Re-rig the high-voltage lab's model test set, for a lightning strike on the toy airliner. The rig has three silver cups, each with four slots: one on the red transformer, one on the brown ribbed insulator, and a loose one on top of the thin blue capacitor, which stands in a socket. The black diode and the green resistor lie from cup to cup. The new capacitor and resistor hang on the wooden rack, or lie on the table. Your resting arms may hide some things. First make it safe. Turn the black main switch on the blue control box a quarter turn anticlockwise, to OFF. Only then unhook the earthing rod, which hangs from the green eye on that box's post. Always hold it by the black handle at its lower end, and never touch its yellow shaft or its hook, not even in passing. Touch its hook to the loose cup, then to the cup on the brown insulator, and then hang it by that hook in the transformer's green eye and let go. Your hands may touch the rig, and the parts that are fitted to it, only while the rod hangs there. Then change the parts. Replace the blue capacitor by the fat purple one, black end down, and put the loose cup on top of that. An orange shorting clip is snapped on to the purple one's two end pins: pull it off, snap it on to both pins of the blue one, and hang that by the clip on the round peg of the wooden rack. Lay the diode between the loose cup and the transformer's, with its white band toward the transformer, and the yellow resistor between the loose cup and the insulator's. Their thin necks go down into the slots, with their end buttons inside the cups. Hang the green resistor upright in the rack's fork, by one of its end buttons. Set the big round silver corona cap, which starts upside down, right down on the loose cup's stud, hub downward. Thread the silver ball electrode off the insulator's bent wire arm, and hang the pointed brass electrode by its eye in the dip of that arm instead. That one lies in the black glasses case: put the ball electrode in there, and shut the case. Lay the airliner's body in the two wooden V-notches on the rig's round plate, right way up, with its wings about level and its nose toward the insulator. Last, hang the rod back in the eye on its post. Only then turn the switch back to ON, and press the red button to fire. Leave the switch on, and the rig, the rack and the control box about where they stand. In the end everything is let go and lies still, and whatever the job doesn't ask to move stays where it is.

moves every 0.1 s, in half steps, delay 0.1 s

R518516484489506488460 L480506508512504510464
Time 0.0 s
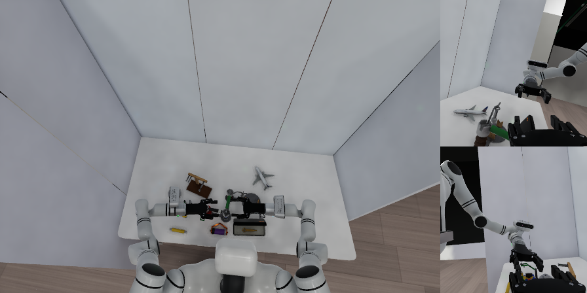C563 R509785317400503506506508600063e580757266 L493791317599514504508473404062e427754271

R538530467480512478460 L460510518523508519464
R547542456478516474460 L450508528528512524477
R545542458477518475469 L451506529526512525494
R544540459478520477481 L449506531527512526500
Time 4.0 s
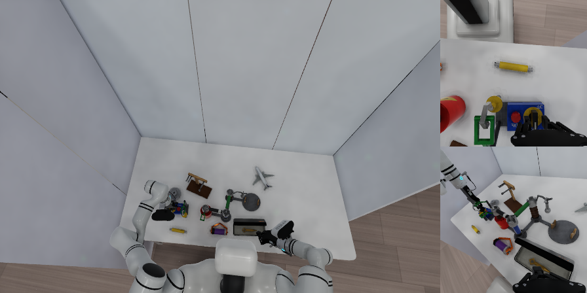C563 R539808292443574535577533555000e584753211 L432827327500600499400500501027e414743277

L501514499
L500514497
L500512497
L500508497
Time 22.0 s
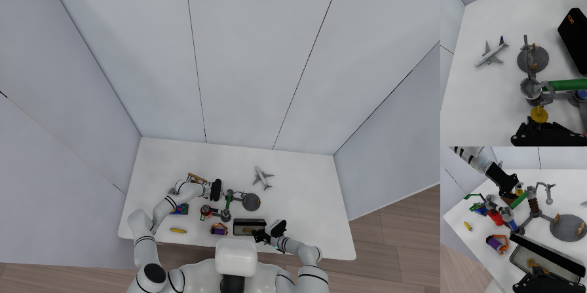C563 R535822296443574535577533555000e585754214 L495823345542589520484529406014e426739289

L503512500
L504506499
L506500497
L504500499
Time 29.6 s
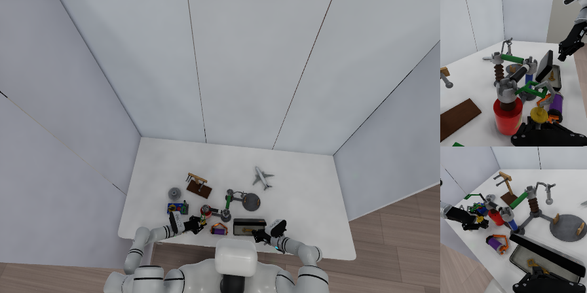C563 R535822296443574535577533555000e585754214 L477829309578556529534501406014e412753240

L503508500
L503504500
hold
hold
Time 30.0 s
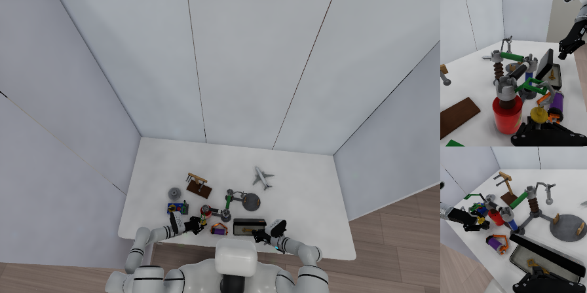C563 R535822296443574535577533555000e585754214 L477830309578556529534501406014e413753240

hold
L501500501500500500521
L500500503500500500521
L499500501500500500517
hold
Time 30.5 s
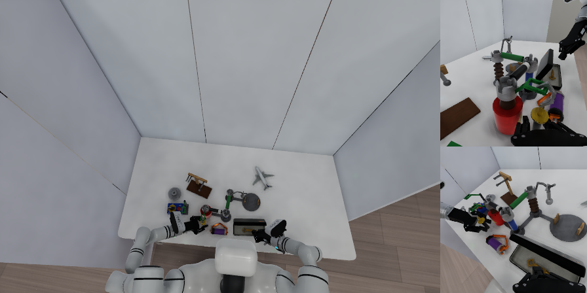C563 R535822296443574535577533555000e585754214 L477830309578555529534501406032e413753241

L499500499
L499498499
L473492489
L445486480
L451490483
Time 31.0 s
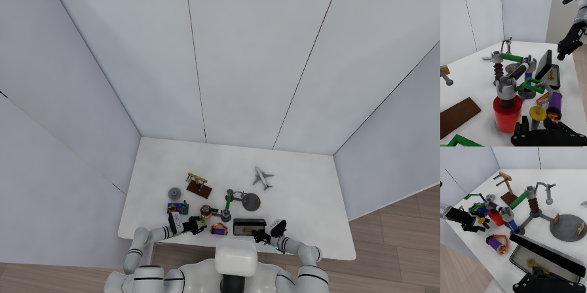C563 R535822296443574535577533555000e585754214 L476829308578555529534501406034e412753240

L471492489
L480490491
R488512511 L480488494
R478526520 L483490494
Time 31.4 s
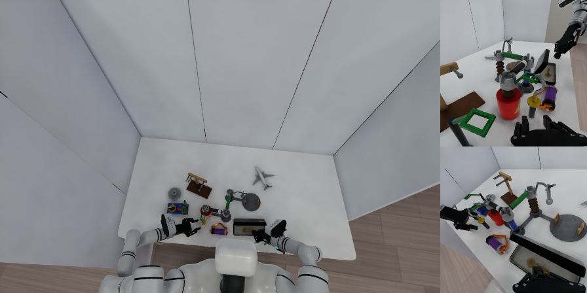C563 R535822296443574535577533555000e585754215 L468827306578555529534501406034e409750238

R476514530 L486490494
R485498536 L486490494
R492486538e520506539 L487492495
R496484534e523502536 L489494497
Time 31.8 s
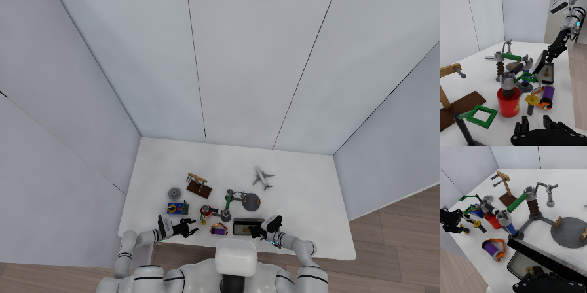C563 R532825301443574535577534555000e584757220 L465825305578555529534501406034e407749236

R502490523 L493496496
R502494520 L496498498
R502496517
R501494518
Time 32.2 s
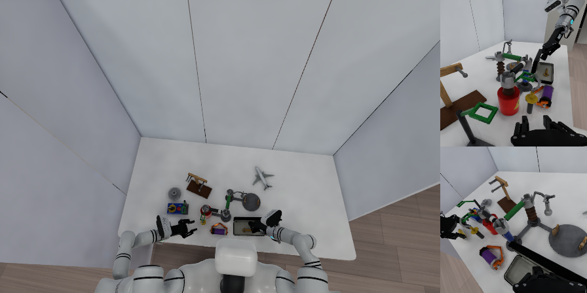C563 R531822307443574535577533555000e587757225 L464824304578555529534501406034e406749236

R501498513
R500498511
R500498511
R501500513
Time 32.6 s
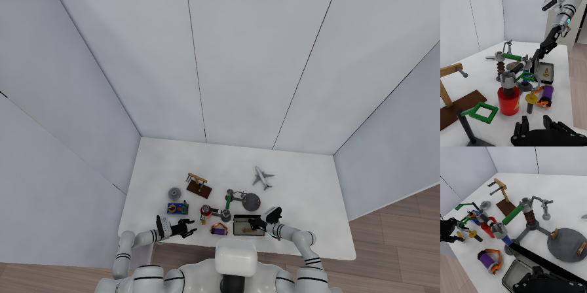C563 R531822309443574535577533555000e588758228 L464824304578556529534501406034e406748236

R502500511
R501500507
hold
hold
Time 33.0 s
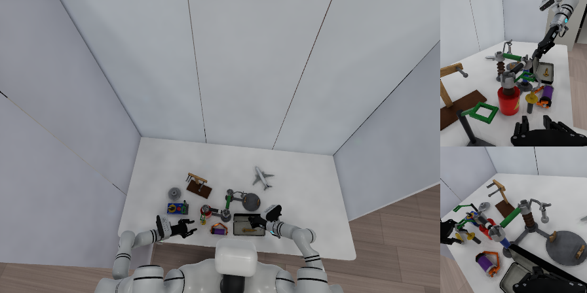C563 R532822311443574535577533555000e588758230 L463824304578556529534501406034e406748235

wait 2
R509488486 L500470500508506503500
R517478471 L501440501518512508500
R521478467 L497436500520512509500
R511462495507490502500 L496426498521514511500
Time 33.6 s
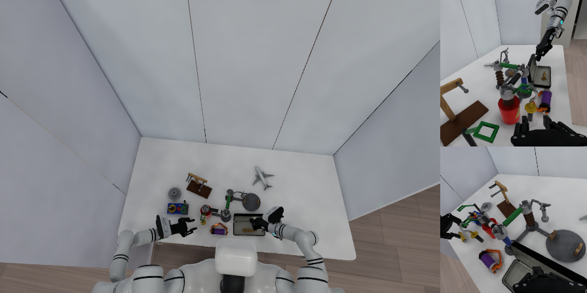C563 R533819308443574535576533555000e590757228 L464816304578555529529510405034e404745233

R501440524518480505500 L497412500526516514500
R496456542522480506500 L497416500525516512500
R497486544521482505500 L496430498519514512500
R499496542518486505500 L499438499517512509500
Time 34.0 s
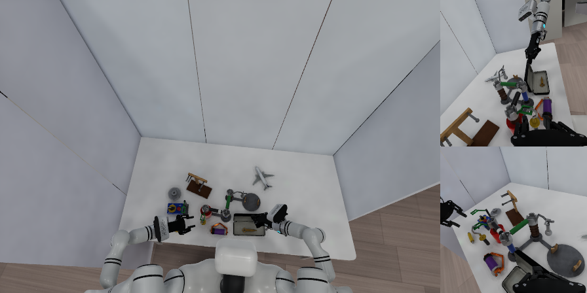C563 R534811313436568536567528568000e594755230 L464799305577556530516528405034e399739228

R497492535515488505500 L500438500520514509500
R498494530511490503500 L500434503521514511500
R498496524508492503500 L500442503517512509500
R499496525511492503500 L503462527518514511500
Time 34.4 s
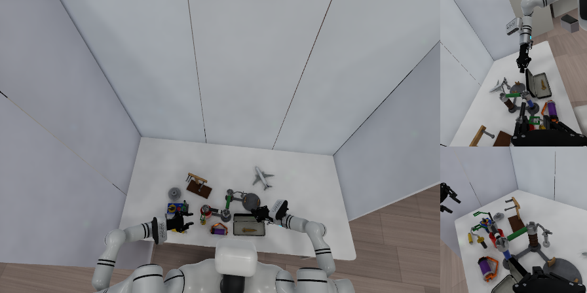C563 R534810319431562537560522577000e595755236 L464785305576557531505542410034e395734227

R501496527513492502500 L510474554524518511500e492512556
R498496518508494503500 L508484544518512508500e500514544
R495494521508494503500 L527494535515512508500
R495496527511490503500 L548500540520516509500
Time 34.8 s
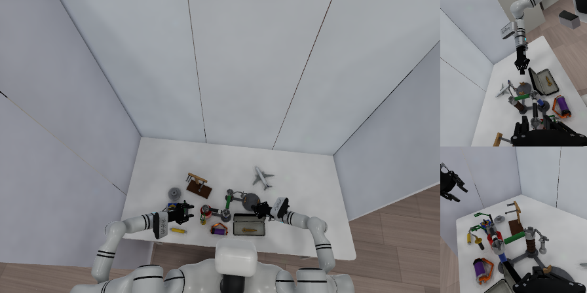C563 R534809324428559537556517581000e596755240 L466780313575558531493554416034e393734235

R494494522510492505500 L545496537518514508500
R492494518507494504500 L549498526517512506500
R494496520508492503500 L563498523518514508500
R495496518508492503500 L564496522518514508500
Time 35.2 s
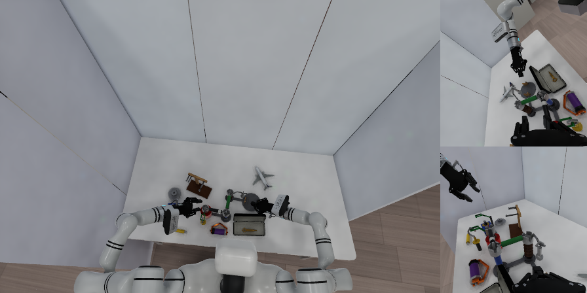C563 R534809328425555537550512586000e595755245 L475781320574559531481563425034e395737244

R494496517508492503500 L564496525521514508500
R494496517508492503500 L569500524522516509500
R494494514507494504500 L559498519518514508500
R494494514507494504500 L549506517521516508500
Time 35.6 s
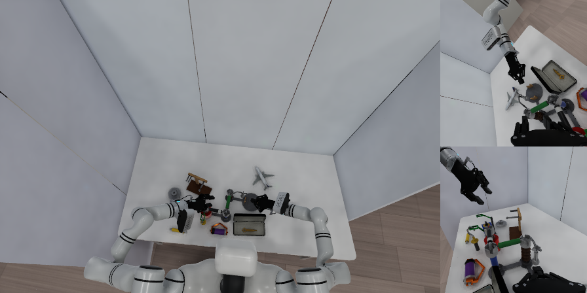C563 R534809332422551536545507589000e595755250 L488781324574560531469571437034e399741253

R494496517508494503500 L546516517527520511500e530524526
R494496517508494503500 L535526511525520512500
R494496514508494503500 L525532507525520512500
R494496508506496503500 L514536506525520512500
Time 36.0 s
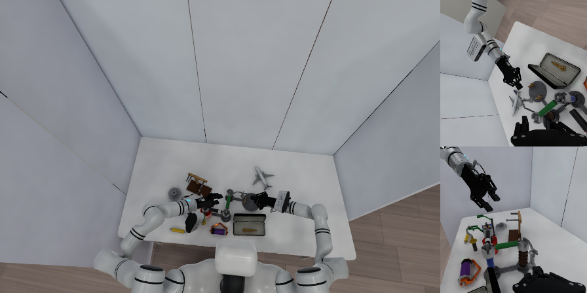C563 R534808335420548536541502591000e594755254 L496785327573561532454578457034e403744258

R494498503 L510538505525520512500
R494500500 L507540504525520512500
R496498498 L506540503525520512500
L504542502525520512500
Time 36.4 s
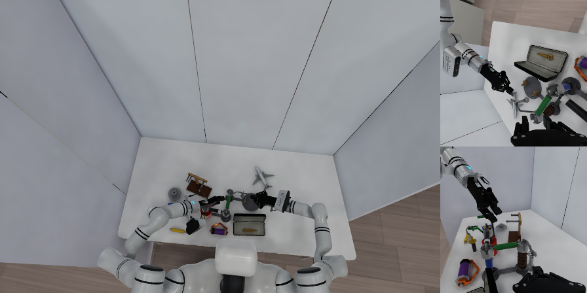C563 R534808336419547535540501591000e593755256 L497792328572561532443579478034e405746258

L503542500525518512500
L504542502525518512500
L506544503525520512500
L515538508512512507500
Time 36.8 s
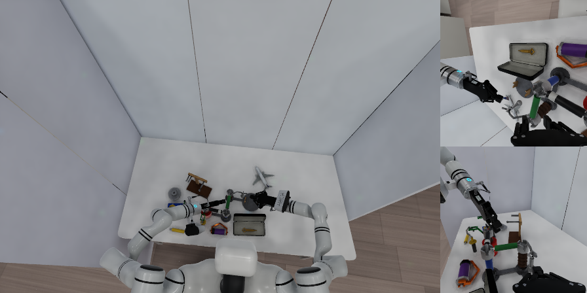C563 R533808336419547535540501592000e593755256 L498802328571562533432573507034e407747257

L527528511504504502500
L529520511e527518508
L521518508
L518512508
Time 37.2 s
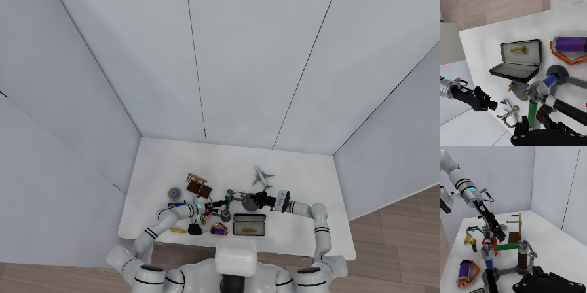C563 R533808336419546535540501592000e593755256 L502808330571563533431571513034e410750259

L515510508
L514508503
L511508503
L513508505
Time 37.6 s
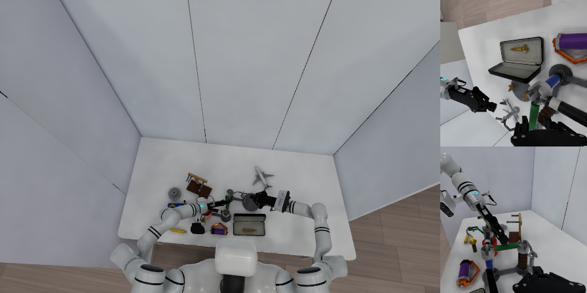C563 R533808336419546535540501592000e593755256 L504810331571562533431571513034e413751260

L513508505
L511506503
L507502502
L506500500
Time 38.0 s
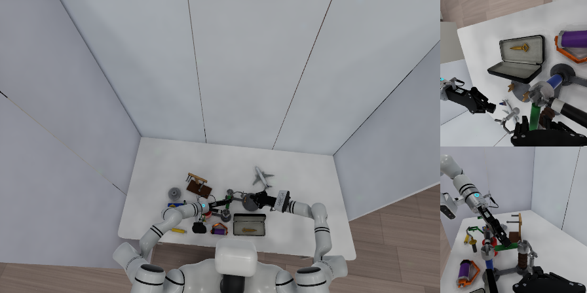C563 R533808336419546535540501592000e593755256 L505812332571562533431571513034e415752261

hold
hold
hold
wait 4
R500500500500500500522 L500500500501500501466
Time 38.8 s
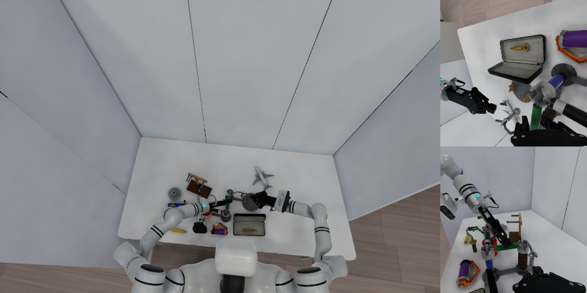C563 R533808336419546535540501592000e593755256 L506812332571562533431571513034e415752262

R500500500500500500522 L501502499501500501466
R500500500500500500517 L501500499500500500480
L500500500500500500486
L500500500500500500486
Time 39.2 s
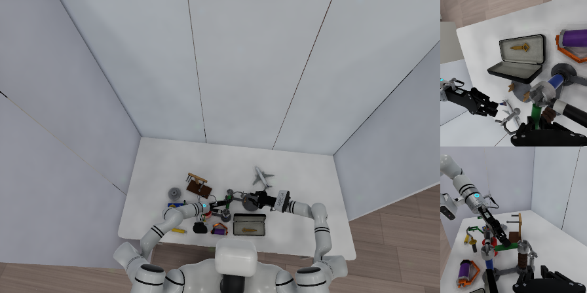C563 R533808336419546535540501592021e593755256 L506812332570562534431571513015e415752262

L501500499500500500486
R489506505 L500484500
R477514511 L500468500
R476514512 L499446501497496497490
R478510509 L494434503494492497490
